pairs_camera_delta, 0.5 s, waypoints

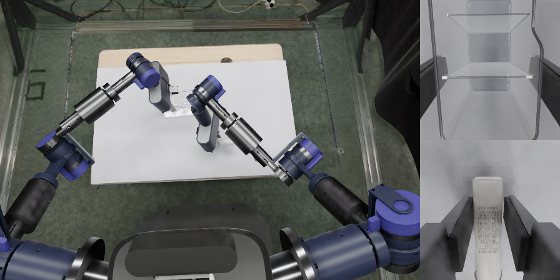R 27 1 1397, 24 37 90, 15 -93 34, 22. L -143 -147 1404, 27 29 92, 11 94 -33, 62. Camera 1360, -1 -34 -94

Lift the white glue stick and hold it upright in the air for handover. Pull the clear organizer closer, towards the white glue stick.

R: position x=+12 y=+20 z=-8 rotation rx=+0.3 ry=+3.5 rz=-22.0 grip=-11 | L: position x=+20 y=+17 z=-6 rotation rx=+0.0 ry=+0.3 rz=+0.8 grip=-8
